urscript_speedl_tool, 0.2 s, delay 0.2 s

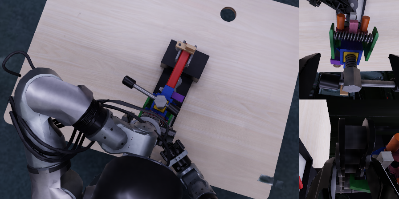R 14 986 94, -59 -2 81, 0 -100 -3, 31. L 1 824 85, 10 96 27, -93 0 37, 81. Camera 1082, 0 99 17, 100 0 0

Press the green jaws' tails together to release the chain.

speedl(in_tool([0.000, 0.000, 0.000, 0.00, 0.00, 0.00]), a=5) # right
rq_move(255) # right
speedl(in_tool([0.010, -0.006, 0.022, 0.01, -0.02, 0.11]), a=5) # left
rq_move(2) # left
